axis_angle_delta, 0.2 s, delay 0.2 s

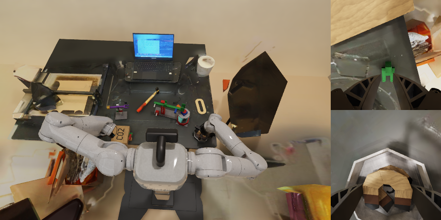R 321 -272 25, 11 11 -99, -34 -93 -14, 69. L 279 451 55, 16 39 -90, -93 37 -1, 29. Camera -198 -22 1261, 50 2 -86, 5 -100 1

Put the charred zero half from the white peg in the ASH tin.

right position: 0.0 0.0 0.0; rotation: -0.97 0.24 -0.06 0.1; gripper: 2.8
left position: 0.1 1.2 -3.2; rotation: -0.17 0.98 0.10 0.5; gripper: 2.8
